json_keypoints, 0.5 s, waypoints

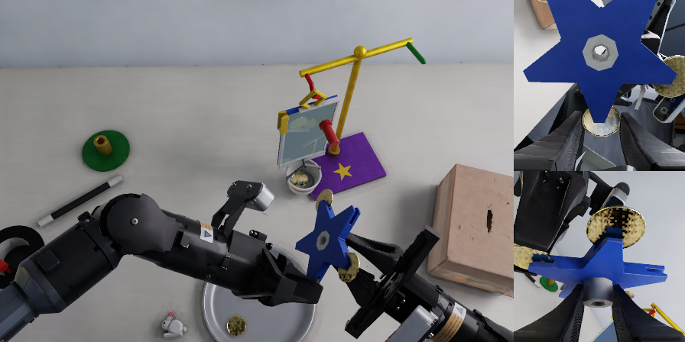R 186 -95 312, 56 82 12, 57 -49 65, 24. L 140 -46 311, -14 -83 -53, -46 -42 78, 32. Camera 2 -2 862, 47 2 -88, 2 -100 -1
{"right": {"points": [118.6, -193.1, 297.3, 173.6, -84.2, 297.9, 198.8, -105.9, 326.6]}, "left": {"points": [156.8, 53.5, 374.8, 128.2, -57.6, 331.0, 152.2, -35.4, 290.2]}}

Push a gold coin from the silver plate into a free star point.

{"right": {"points": [118.3, -192.7, 297.2, 176.8, -86.8, 301.7, 194.9, -102.4, 322.4]}, "left": {"points": [149.4, 54.3, 373.5, 126.9, -55.5, 325.9, 145.9, -37.7, 293.7]}}
